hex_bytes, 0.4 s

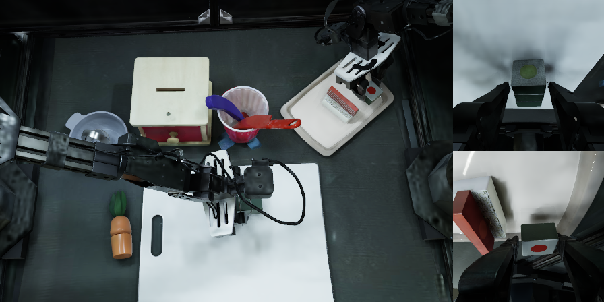R 300 822 449, 23 93 -27, 76 0 65, 36. L 29 832 207, 51 86 3, -6 0 100, 49. Camera 866, 0 94 35, 100 0 0

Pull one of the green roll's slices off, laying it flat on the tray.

8448118C37FC8198209777EC7F37F28008008002E4
